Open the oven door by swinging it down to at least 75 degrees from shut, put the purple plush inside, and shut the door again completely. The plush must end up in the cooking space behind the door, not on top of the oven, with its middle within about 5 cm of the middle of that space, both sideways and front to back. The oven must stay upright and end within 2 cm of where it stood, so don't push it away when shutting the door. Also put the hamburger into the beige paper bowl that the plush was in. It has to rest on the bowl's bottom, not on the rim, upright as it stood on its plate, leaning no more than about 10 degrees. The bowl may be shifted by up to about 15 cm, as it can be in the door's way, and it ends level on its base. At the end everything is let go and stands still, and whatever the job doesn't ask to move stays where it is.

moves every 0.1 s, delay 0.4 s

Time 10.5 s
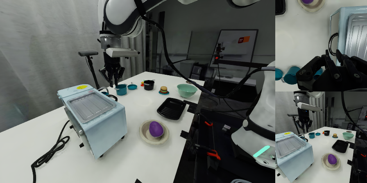C527 R464551361493600494429491430028e583461335

hold
hold
hold
hold
hold
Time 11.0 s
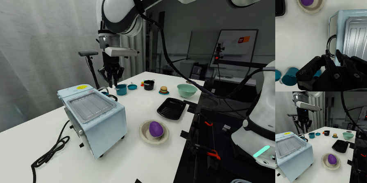C527 R464551360494600493429491430028e582461335

R499515502
R497530504
R497529504
R495534504
R495535503
R496536501502499503500
R497537500502499502500
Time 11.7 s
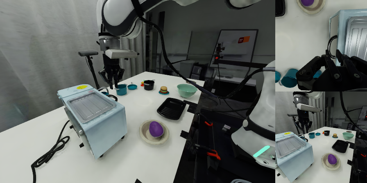C527 R464556360496600492429491430028e581463335

R502532504500499504500
R505527508499500505500
R513521517496500509500
R521517522492500511500
R528519528489500514500
